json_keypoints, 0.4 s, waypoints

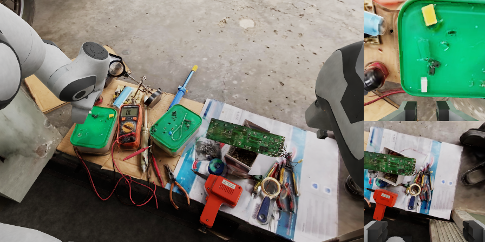R 324 -400 370, -1 3 -100, -3 -100 -3, 78. L 491 322 114, -3 40 -92, -100 -7 1, 20. Camera 6 -100 840, 54 8 -83, 15 -99 0
{"right": {"points": [325.3, -403.0, 490.0, 325.5, -351.0, 371.2, 322.7, -448.9, 368.8]}, "left": {"points": [495.5, 274.3, 223.8, 471.4, 320.9, 114.0, 511.5, 323.7, 113.7]}}

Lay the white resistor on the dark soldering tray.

{"right": {"points": [324.6, -402.4, 490.3, 324.8, -350.3, 371.6, 322.0, -448.3, 369.1]}, "left": {"points": [501.0, 277.5, 192.4, 476.8, 324.8, 82.8, 518.3, 327.4, 82.7]}}
